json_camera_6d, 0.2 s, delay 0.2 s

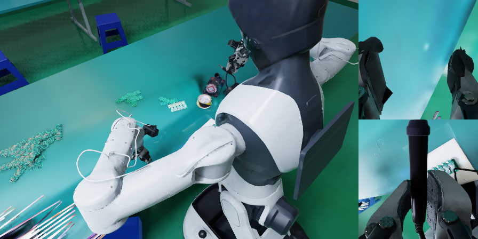R 266 -267 1157, -53 55 65, 85 30 44, 13. L -161 176 977, 10 53 84, 82 43 -37, 52. Camera 999, 0 -65 -76
{"right": {"position": [0.266, -0.267, 1.157], "rotation": [-0.050, -0.781, 0.622, 0.847, 0.297, 0.441], "gripper": 0.013}, "left": {"position": [-0.161, 0.176, 0.977], "rotation": [0.558, -0.730, 0.394, 0.824, 0.428, -0.372], "gripper": 0.052}}

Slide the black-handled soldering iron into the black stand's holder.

{"right": {"position": [0.237, -0.273, 1.207], "rotation": [0.247, -0.685, 0.685, 0.801, 0.543, 0.254], "gripper": 0.000}, "left": {"position": [-0.161, 0.176, 0.977], "rotation": [0.557, -0.731, 0.394, 0.824, 0.428, -0.372], "gripper": 0.053}}
